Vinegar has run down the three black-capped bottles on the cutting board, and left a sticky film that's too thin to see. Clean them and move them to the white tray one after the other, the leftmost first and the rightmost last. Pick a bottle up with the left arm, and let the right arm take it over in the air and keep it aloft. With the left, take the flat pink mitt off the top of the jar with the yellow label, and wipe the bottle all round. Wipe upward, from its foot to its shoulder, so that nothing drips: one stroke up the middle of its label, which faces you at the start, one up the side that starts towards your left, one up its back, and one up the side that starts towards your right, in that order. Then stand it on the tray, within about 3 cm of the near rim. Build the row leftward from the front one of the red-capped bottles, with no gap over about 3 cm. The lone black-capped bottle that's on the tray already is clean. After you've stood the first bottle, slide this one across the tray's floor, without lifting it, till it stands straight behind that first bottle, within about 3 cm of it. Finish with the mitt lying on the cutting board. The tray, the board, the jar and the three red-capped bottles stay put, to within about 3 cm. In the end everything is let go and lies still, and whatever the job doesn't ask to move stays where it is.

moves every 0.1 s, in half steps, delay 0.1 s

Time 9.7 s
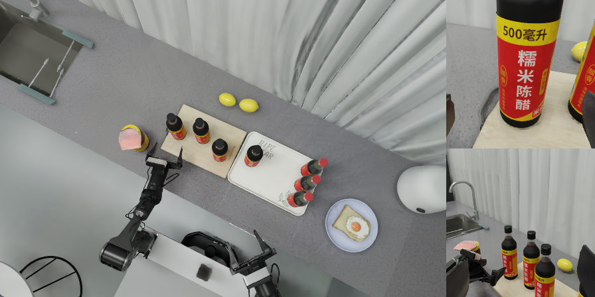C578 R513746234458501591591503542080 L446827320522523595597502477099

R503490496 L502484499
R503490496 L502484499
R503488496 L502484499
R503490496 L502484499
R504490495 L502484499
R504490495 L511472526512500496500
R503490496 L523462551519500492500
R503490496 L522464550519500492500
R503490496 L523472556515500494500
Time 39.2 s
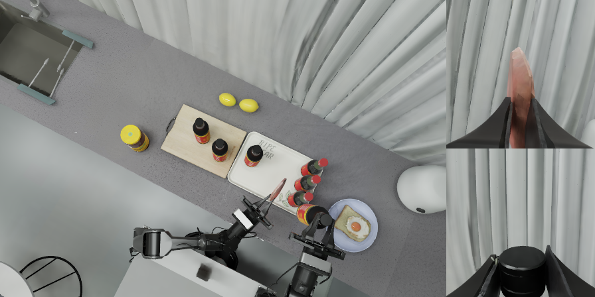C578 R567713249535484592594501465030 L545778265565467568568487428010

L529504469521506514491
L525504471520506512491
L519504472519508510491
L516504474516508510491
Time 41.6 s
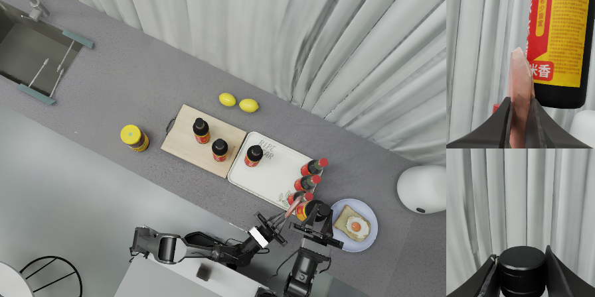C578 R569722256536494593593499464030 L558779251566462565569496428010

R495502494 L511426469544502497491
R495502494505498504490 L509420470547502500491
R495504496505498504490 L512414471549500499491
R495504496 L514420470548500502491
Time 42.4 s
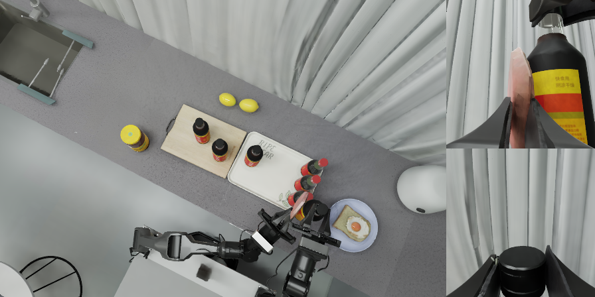C578 R569726256535495593594501465030 L557753253553435554576508435010

R483492493504492500490 L473490517523512513491
R472488490504486500490 L458508520512522514491
R453484488505476502490 L451528514504536516491
R438482490504468503490 L453542509500542518491
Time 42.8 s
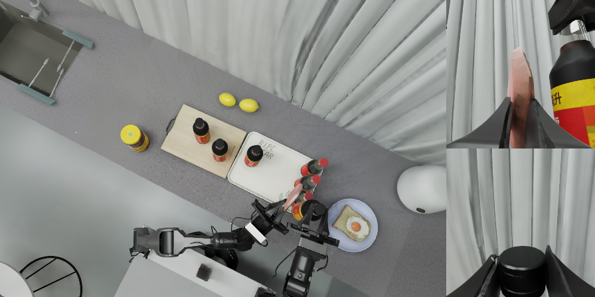C578 R566726256530494595595501470030 L549754261558436550572510431010

R451484492504474503490 L471538497502536517491
R448484491504472503490 L474548493500538518491
R442482488505468504490 L471560497497542520491
R429480485504462503490 L465572503492546523491
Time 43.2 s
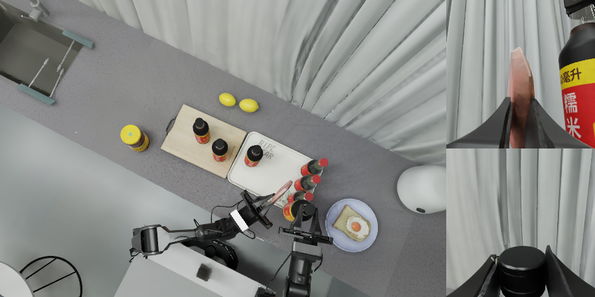C578 R558725255516495599599501484030 L542759264569440542556507418010

R422478485503458505490 L463574503490548523491
R421478483503458505490 L466576500490546523491
R421480483501456506490 L469578496487546523491
R421484487501456506490 L469580493486546525491
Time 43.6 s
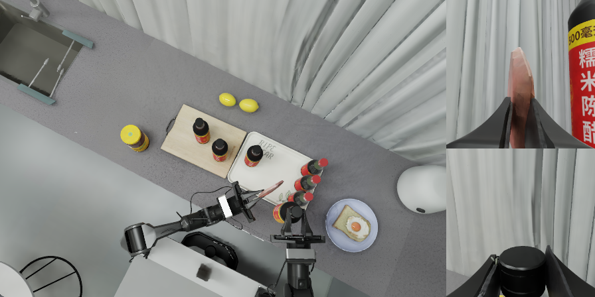C578 R547722253497494600600501504030 L534768267581449529536503407010

R418488491499454507490 L470582495486544525491
R416492495499452507490 L469584492484544526491
R413496498497450508490 L466586491484544524491
R419498500495454507490 L467580481484540524491
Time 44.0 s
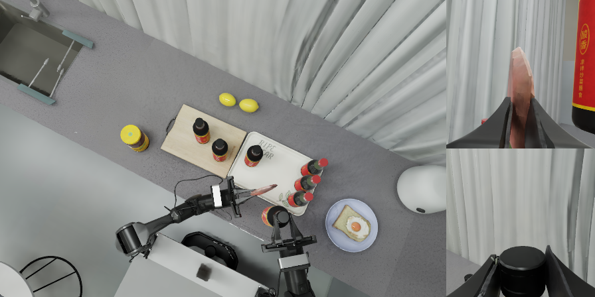C578 R537720249477492597597501523030 L528777268590459513513497401010

R425498499495456507490 L469572471484536522491
R443500499495466507490 L478554453489524517491
R455502501497472506490 L484538440490514512491
R467506502497478508490 L492510446496504505491
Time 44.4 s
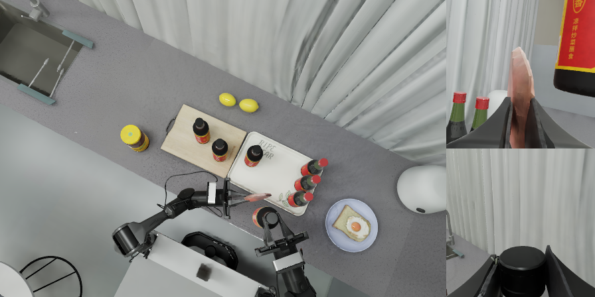C578 R531718249466493594594501534030 L524782260594465499497494400010

R471510504496482509490 L498490458499498498491
R473514505496482509490 L503470485503492489491
R476516501496484509490 L504452500506490481491
R477512499498484510490 L504448503506492481491
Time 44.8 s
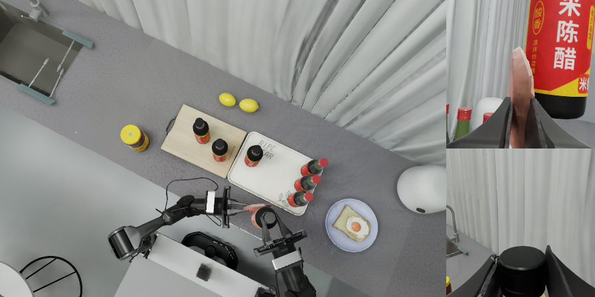C578 R530721249464494593593500536030 L524774255591458498498499400010

R475508500499484512490 L506446503508492480491
R474508498499484512490 L511446503507492478491
R477508499499484512490 L514456504506492481491
R476510501498484513490 L514456509506492481491
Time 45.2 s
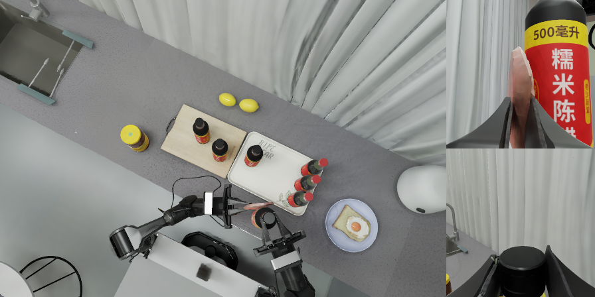C578 R530722249464494593593500536030 L524760256583444499502506400010

R476510501498484513490 L515456515505492484491
R479508502498486513490 L512474539502492490491
R479506502497488511490 L510496562499492498491
R490502507498498513490 L491538568494486510491
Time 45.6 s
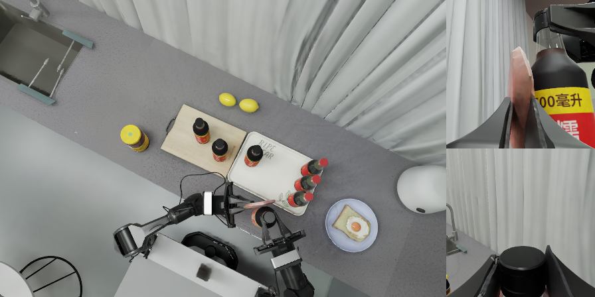C578 R531724250465494593594500535030 L524748258575434498507511401010

R502500512499508512490 L472572562491480521491
R504500512499508512490 L478576543490484523491
R513500516498512510490 L469578514492480523491
R518498518500518509490 L466584495492476524491
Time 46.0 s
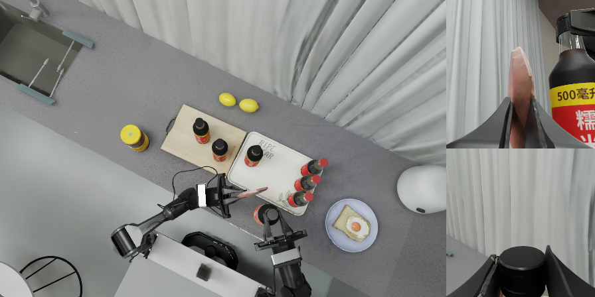C578 R534724252475493597597500525030 L518754265578438505514510401010

R513496516500516509490 L472582494492476524491
R516496517502516508490 L489582479492478524491
R516498518502516508490 L502584461492478524491
R511498517502512508490 L509578466493482522491
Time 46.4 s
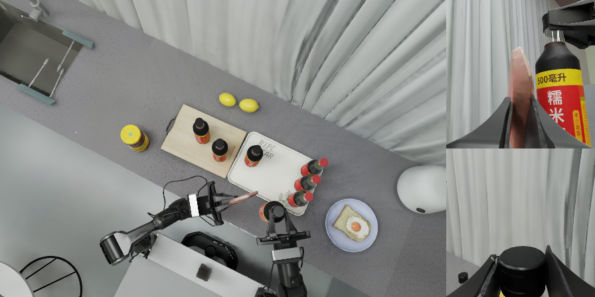C578 R538724254489492599599500511030 L512760258581443514524511404010

R513502520499514507490 L515578460496482522491
R516506526498516505490 L521578450498482522491
R519506528498518505490 L535582438501480524491
R523502526500520504490 L546582437501480524491
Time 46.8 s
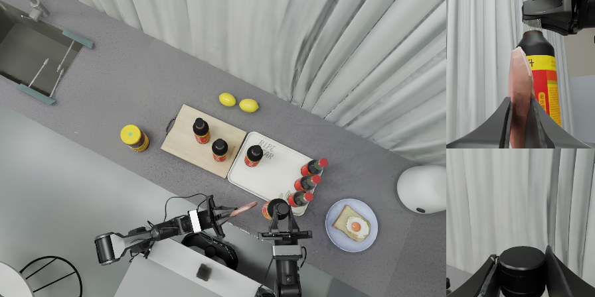C578 R542726257500494600600500500030 L514766249582447522532511406010

R516496517502514504490 L538570457502486521491
R515494512502514504490 L552572461503486523491
R517494511502514504490 L567570456505488522491
R517496511502516504490 L574566447508488520491
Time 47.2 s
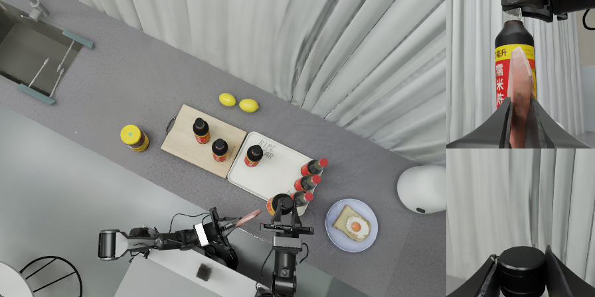C578 R545726261510494599600501490030 L519771243582453531540509409010

R514498509501512502490 L556556459509492518491
R513498507501512502490 L547550464510494515491
R512498505499512503490 L545544465511496512491
R513498502499510503490 L546542462511496512491
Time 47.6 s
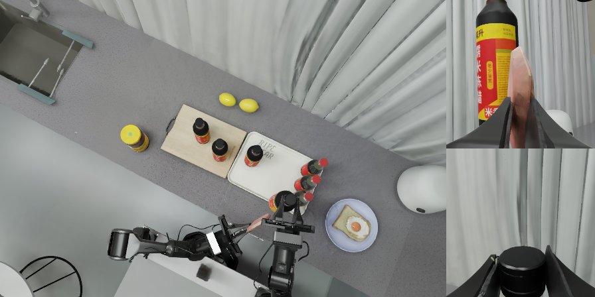C578 R547727263516494598599501484030 L526775239582456537545509411010

R513496502501510502490 L542542464512498514491
R512496501500510500490 L536538465513500511491
R511496499500508500490 L531534468513502511491
R511498499498508501490 L528530467513502511491
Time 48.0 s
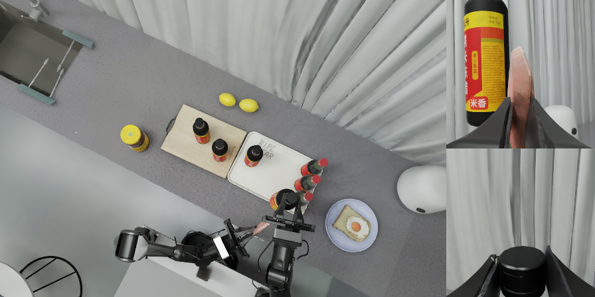C578 R549727264520493598598501480030 L531778237581458541549509413010

R510498497498508501490 L526530468515502510491
R510498497498508501490 L526530468515504510491
R512496496500508500490 L526530468515504510491
R510496497500506500490 L522526468515506510491
